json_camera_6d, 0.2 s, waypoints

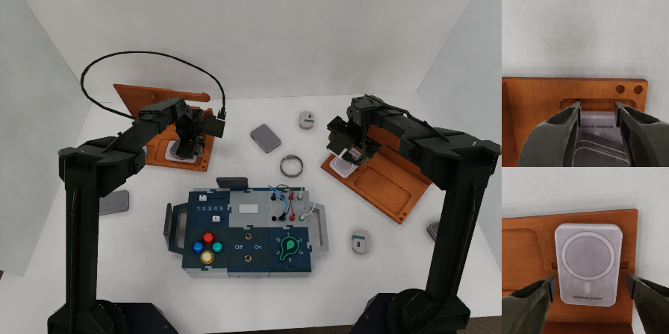R 286 -35 937, 8 51 86, -68 -60 42, 68. L -154 -53 966, 16 46 87, -13 89 -45, 29. Camera 871, -2 -46 -89
{"right": {"position": [0.286, -0.035, 0.937], "rotation": [-0.728, 0.616, -0.301, -0.681, -0.598, 0.422], "gripper": 0.068}, "left": {"position": [-0.154, -0.053, 0.966], "rotation": [0.978, 0.045, -0.206, -0.134, 0.885, -0.446], "gripper": 0.029}}

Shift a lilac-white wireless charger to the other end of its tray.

{"right": {"position": [0.290, -0.024, 0.942], "rotation": [-0.728, 0.606, -0.321, -0.681, -0.583, 0.444], "gripper": 0.068}, "left": {"position": [-0.154, -0.050, 0.969], "rotation": [0.978, 0.043, -0.206, -0.134, 0.884, -0.449], "gripper": 0.029}}
